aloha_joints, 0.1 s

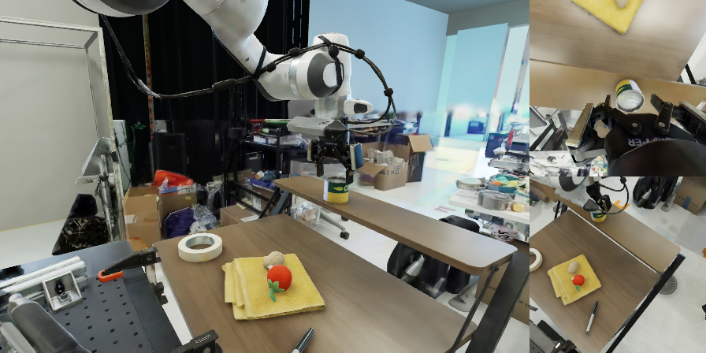R joints 2 61 12 -58 -13 127 6, 810 131 185, 14 3 -99, -15 99 1, 88. Camera 255 -410 391, 52 82 -25, 85 -53 0
[0.037, 1.063, 0.209, -1.010, -0.219, 2.210, 0.107, 1.00]

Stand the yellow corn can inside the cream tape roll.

[0.052, 1.093, 0.195, -0.984, -0.234, 2.241, 0.119, 1.00]
